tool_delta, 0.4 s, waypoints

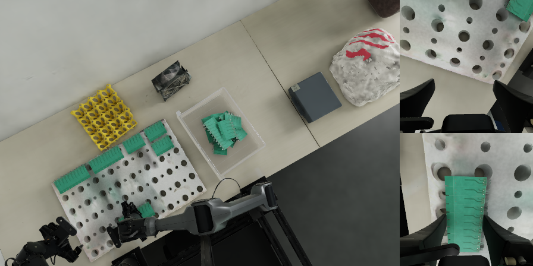R -252 1059 -180, -11 99 1, -51 -6 86, 59. L -478 983 -240, 1 100 -1, 76 -2 -64, 99. Camera 1111, 0 99 15, 100 0 0

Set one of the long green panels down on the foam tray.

R502504495499500500459 L500500500
